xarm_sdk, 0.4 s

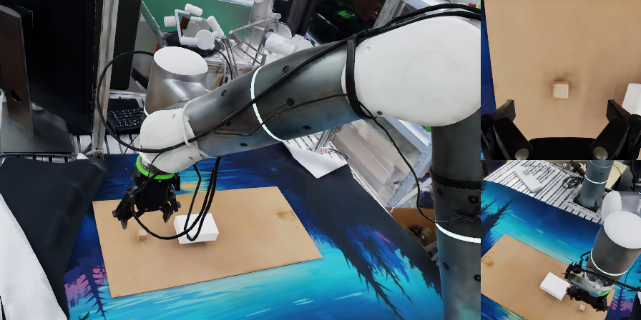R 596 246 56, 0 0 -100, 11 -99 0, 94. Camera -45 476 812, 68 -45 -58, -34 -89 29
arm.set_servo_cartesian([596.0, 245.6, 56.0, -179.8, 0.1, 6.2])
arm.set_gripper_position(847)

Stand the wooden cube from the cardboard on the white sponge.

arm.set_servo_cartesian([596.4, 245.9, 43.7, -179.8, -0.1, 5.7])
arm.set_gripper_position(430)
